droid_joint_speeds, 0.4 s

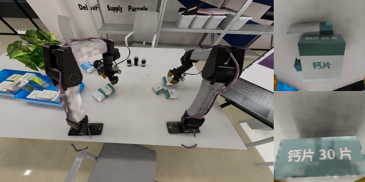R joints -11 118 89 -65 -26 77, 378 -306 58, 2 45 -89, -100 -1 -3, 64. L joints -24 117 105 -93 -6 19, 310 194 123, -20 20 -96, -69 -73 -1, 94. Camera -89 -3 547, 58 -2 -82, -2 -100 1

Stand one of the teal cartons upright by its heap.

[0.00, 0.00, 0.00, 0.00, 0.00, 0.01, 0.44, 0.00, 0.00, 0.00, 0.00, 0.00, 0.01, 0.00]
